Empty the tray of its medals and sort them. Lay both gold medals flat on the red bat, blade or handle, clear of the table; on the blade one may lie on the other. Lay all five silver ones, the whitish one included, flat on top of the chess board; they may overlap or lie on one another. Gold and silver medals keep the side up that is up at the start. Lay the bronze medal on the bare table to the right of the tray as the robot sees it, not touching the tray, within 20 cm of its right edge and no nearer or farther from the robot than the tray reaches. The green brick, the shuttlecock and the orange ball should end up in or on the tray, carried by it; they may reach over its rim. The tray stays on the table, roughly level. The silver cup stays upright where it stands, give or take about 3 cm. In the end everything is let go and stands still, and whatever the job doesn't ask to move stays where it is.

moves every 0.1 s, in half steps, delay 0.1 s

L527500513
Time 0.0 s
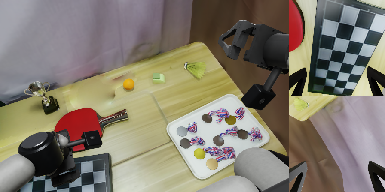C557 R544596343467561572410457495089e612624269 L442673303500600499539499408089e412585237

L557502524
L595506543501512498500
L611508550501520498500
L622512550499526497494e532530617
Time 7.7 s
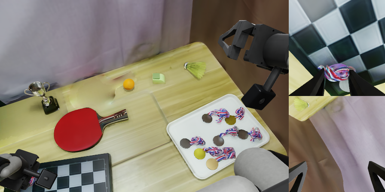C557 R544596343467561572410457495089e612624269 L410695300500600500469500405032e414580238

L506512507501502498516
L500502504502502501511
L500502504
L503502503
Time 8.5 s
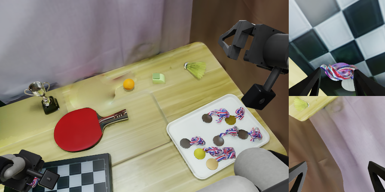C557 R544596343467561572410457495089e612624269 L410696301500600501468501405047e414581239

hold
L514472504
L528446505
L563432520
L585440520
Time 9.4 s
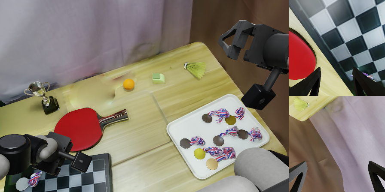C557 R544596343467561572410457495089e612624269 L440681311500600503468503405047e416577242

L630496526496500498506
L633498525496500498506
L635502524496502498505
L638506522
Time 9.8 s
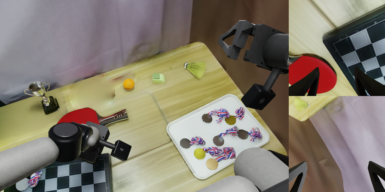C557 R544596343467561572410457495089e612624269 L465681317499600503469503405052e419583257

L638506527
L638508527
L636512526
L632514526
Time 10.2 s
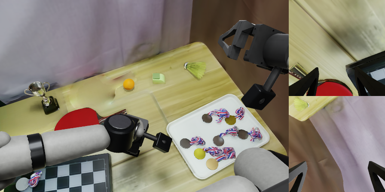C557 R544596343467561572410457495089e612624269 L492683323500600503468503405053e429594277

L635516525
L637516524496500498500
L631520524
L631520524
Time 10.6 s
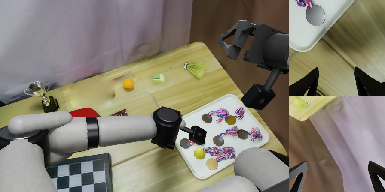C557 R544596343467561572410457495089e612624269 L518687330500600502469502405053e448605292

L613524519
L598526515
L570530509
L549534501
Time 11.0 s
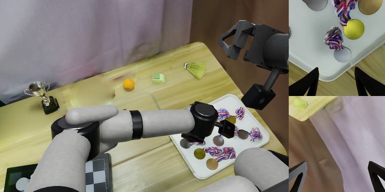C557 R544596343467561572410457495089e612624269 L538692335501600503469503405053e465611298

L526522495
L507510494
L499502497
hold
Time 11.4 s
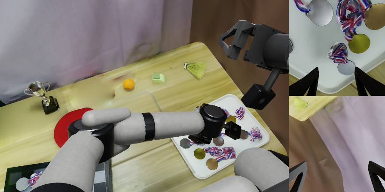C557 R544596343467561572410457495089e612624269 L541695335501600501469502405053e470614298

hold
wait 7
L496528500500500500495
L493554501500500500495
L494556498498498499491
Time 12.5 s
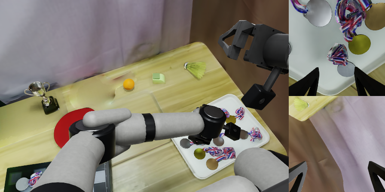C557 R544596343467561572410457495089e612624269 L540700334500600500469500405049e470616298

L500542500501498498491
L507522505503500497492
L506514502
L503506503503500499491
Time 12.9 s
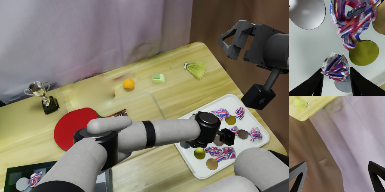C557 R544596343467561572410457495089e612624269 L539706334501600500469500405038e471620297

L503506503503500499495
L503502503501500498491
L503502503501500498491
L501498503501498498491
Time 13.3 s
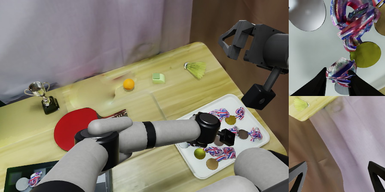C557 R544596343467561572410457495089e612624269 L539707334501600500469500405026e471620296

L499496502501498498491
L499478502501498498495
L500462504502498501495
L498450504502498501495
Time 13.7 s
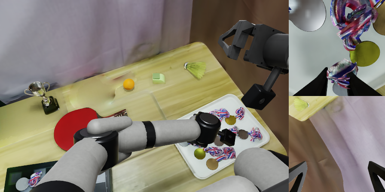C557 R544596343467561572410457495089e612624269 L540704334500600501468501405026e471619297

L498444504500498500505
L498464504
L494488504
L494500500
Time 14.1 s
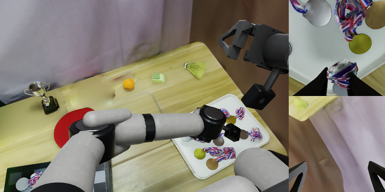C557 R544596343467561572410457495089e612624269 L540696335500600502467502406026e470614298

L496500498
hold
hold
hold
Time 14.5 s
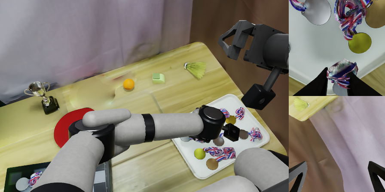C557 R544596343467561572410457495089e612624269 L540697335500600502468502405026e468614298

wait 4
L469480487
L437460474
L396458468
L372466464
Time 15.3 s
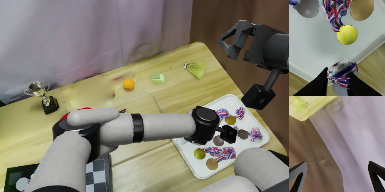C557 R544596343467561572410457495089e612624269 L531690329502600501467501406026e457609295

L363474459
L364476463
L365480459
L367484456
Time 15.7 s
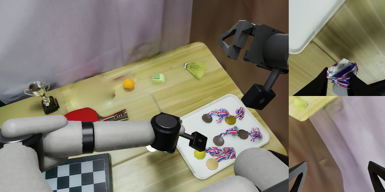C557 R544596343467561572410457495089e612624269 L505683320501600501469501405026e436599283

L367494451
L366496453
L367504456
L368510454
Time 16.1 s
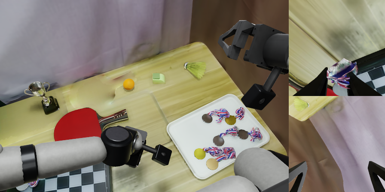C557 R544596343467561572410457495089e612624269 L479683310501600500469500405026e421588264

L383524458
L398534464
L428546475
L444554479
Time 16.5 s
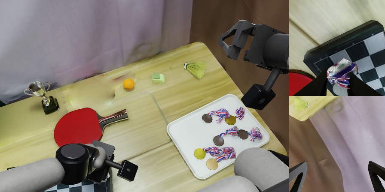C557 R544596343467561572410457495089e612624269 L459688302500600501469501405026e416583249

L474550485
L495542491
L501526498501502498514
L504514500501502498512
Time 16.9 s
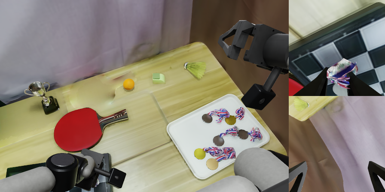C557 R544596343467561572410457495089e612624269 L455696300500600500470500405029e416585248

L504506502503502499508
L502506501
L501504503
L502504501
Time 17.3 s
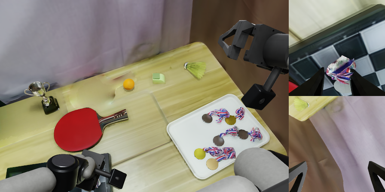C557 R544596343467561572410457495089e612624269 L456696300500600501470501405037e416586248

L502504501
L503504499
L501504498
hold
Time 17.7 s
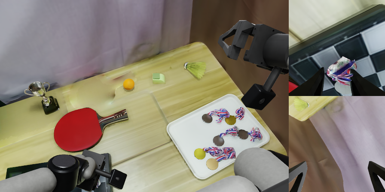C557 R544596343467561572410457495089e612624269 L456696301500600501470501405037e416586248

hold
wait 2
L510472502499498497500
L517446505499494497500
L549432518500482494500
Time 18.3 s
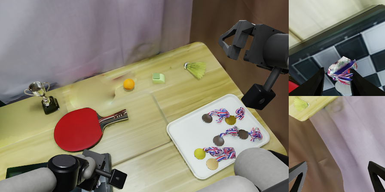C557 R544596343467561572410457495089e612624269 L458693300502600501469502405037e416585249

L572436530500470494500
L599456537500466489509
L622476535499468487509
L628498531497468486511
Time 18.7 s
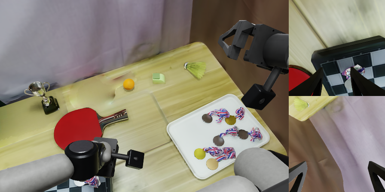C557 R544596343467561572410457495089e612624269 L474684308506600503495503400044e418591256

L631502535500470485507
L631512535500472485509
L630518532500472485506
L623526533499470487505
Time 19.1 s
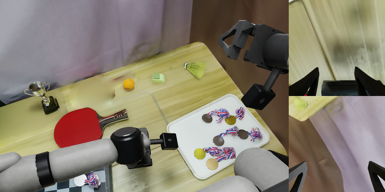C557 R544596343467561572410457495089e612624269 L498686316514599507517505402055e428613272

L625528532499470487500e601620544
L601524527499474487500
L580518520498480488500
L567528521499478491500
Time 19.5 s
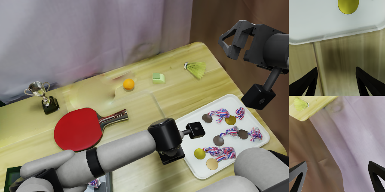C557 R544596343467561572410457495089e612624269 L519692321520597510534503406057e445634278

L573536524499476491500
L566538514497482492500
L549540512498486495500
L523538507500492496500
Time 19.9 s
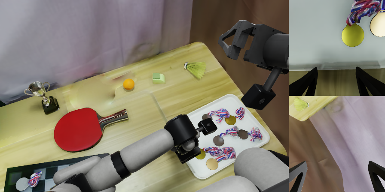C557 R544596343467561572410457495089e612624269 L530700325522597513546501411057e456643278

L507532505e502500501
L493522501e491490505
L486516498
L484508498
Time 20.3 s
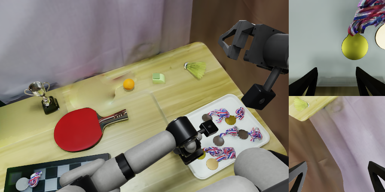C557 R544596343467561572410457495089e612624269 L532705326524596514548501412057e457645277

L483504495
L479502493
L482500492
L482500492
